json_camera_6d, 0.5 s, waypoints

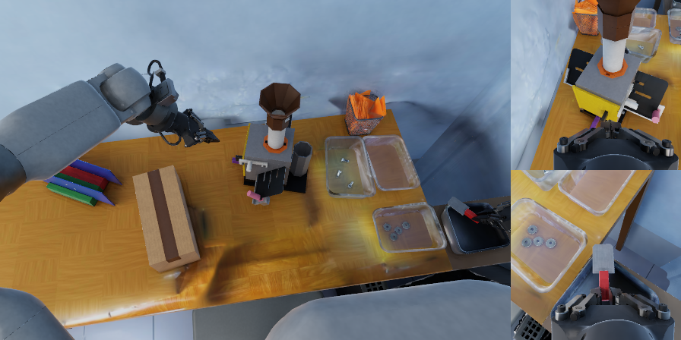R 603 129 939, -27 18 95, 73 -60 33, 14. L -97 -75 871, 55 22 81, 29 86 -42, 0. Camera 990, 0 -44 -90
{"right": {"position": [0.603, 0.129, 0.939], "rotation": [-0.624, -0.781, -0.025, 0.734, -0.597, 0.326], "gripper": 0.014}, "left": {"position": [-0.097, -0.075, 0.871], "rotation": [0.786, -0.463, -0.410, 0.285, 0.860, -0.424], "gripper": 0.000}}

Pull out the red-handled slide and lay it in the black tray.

{"right": {"position": [0.643, 0.156, 0.924], "rotation": [-0.602, -0.798, 0.029, 0.770, -0.571, 0.285], "gripper": 0.007}, "left": {"position": [-0.097, -0.074, 0.871], "rotation": [0.786, -0.463, -0.410, 0.285, 0.860, -0.424], "gripper": 0.000}}
